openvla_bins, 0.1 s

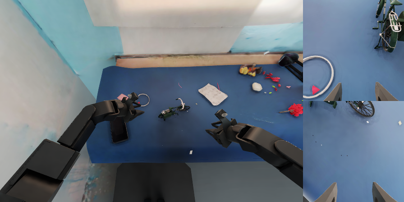R 266 121 546, -37 -1 93, 76 -57 30, 40. L -55 40 609, 74 1 68, 41 78 -47, 39. Base. Camera 624, 0 -50 -87

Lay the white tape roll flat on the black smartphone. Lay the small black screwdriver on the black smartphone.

136 131 128 126 127 123 102 124 123 131 125 121 131 206 128 128 128
